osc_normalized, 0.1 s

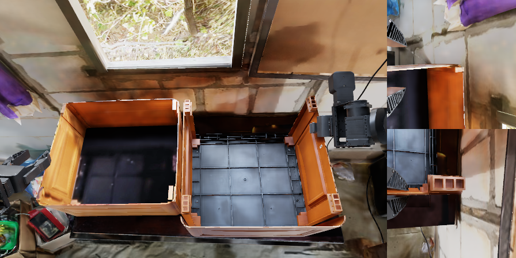R 525 -302 261, 41 1 -91, 4 -100 1, 5. L 425 525 272, 80 -3 -60, -3 -100 0, 59. Camera 152 1 988, 45 8 -89, 4 -100 -6

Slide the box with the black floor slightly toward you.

[0.000, 0.000, 0.000, 0.000, 0.000, 0.000, 1.00, 0.014, -0.008, 0.002, 0.000, 0.000, 0.000, -0.22]
